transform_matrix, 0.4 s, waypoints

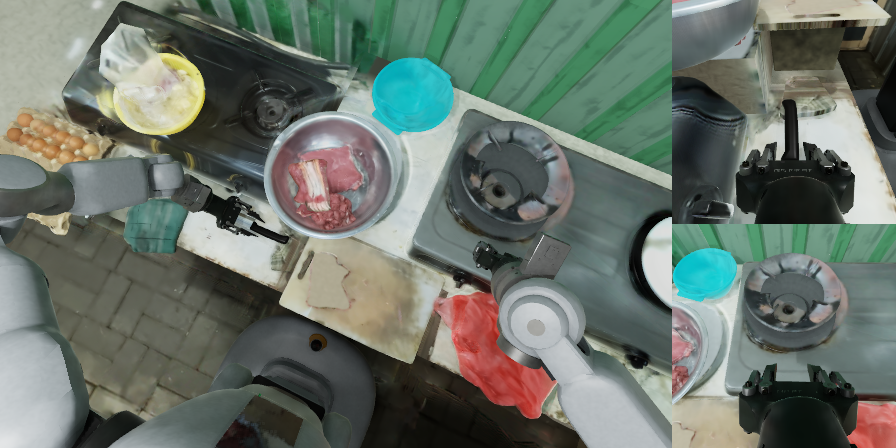R 478 -239 221, 47 1 -89, 0 -100 0, 46. L 360 275 -100, 4 -69 -72, -100 -2 -4, 41. Camera 237 -18 988, 20 10 -97, 42 -91 0
right matrix: 0.885 0.005 0.466 0.478 0.002 -1.000 0.005 -0.239 0.466 -0.004 -0.885 0.221; gripper: 0.046
left matrix: -0.011 -0.999 0.042 0.360 -0.720 -0.021 -0.694 0.275 0.694 -0.037 -0.719 -0.100; gripper: 0.041

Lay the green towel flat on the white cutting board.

left matrix: -0.010 -0.999 0.042 0.351 -0.720 -0.021 -0.693 0.283 0.694 -0.037 -0.719 -0.044; gripper: 0.042
